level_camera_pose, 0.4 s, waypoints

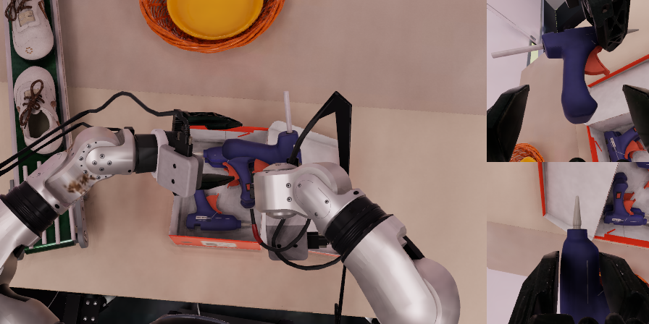R 68 737 215, 16 93 33, -99 16 2, 30. L -19 697 249, 92 36 15, -13 65 -75, 72. Camera 1002, 0 95 32, 100 0 0
R517684304516593533401516502030 L495674312592536515487565425072

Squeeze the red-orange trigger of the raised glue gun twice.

R517684304516593532401517502000 L500676313592536515487565425072
